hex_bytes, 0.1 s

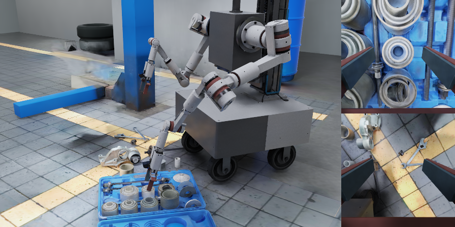R -174 620 2086, -26 96 -10, -32 1 95, 78. L -109 887 1430, -29 96 -5, -18 0 98, 77. Camera 980, 0 34 94, 100 0 0

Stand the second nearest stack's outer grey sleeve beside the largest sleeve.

8008008008008008000057F180084B80080080001E
